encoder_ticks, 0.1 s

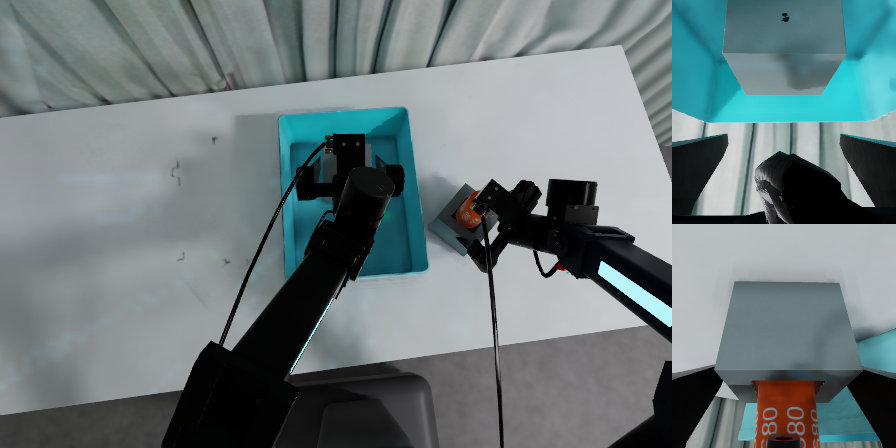R joints -9 121 63 -9 -30 -47, 432 -238 72, 43 43 -80, -70 71 1, 96. L joints -32 131 87 8 -23 -16, 539 -5 148, 83 -6 -55, 7 100 0, 96. Camera 245 42 827, 26 -2 -96, -9 -100 0
1942,3419,2765,1949,1710,1511,96,1681,3542,3036,2138,1783,1865,96

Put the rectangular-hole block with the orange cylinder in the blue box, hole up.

1942,3419,2765,1949,1710,1511,97,1681,3542,3036,2138,1783,1865,97
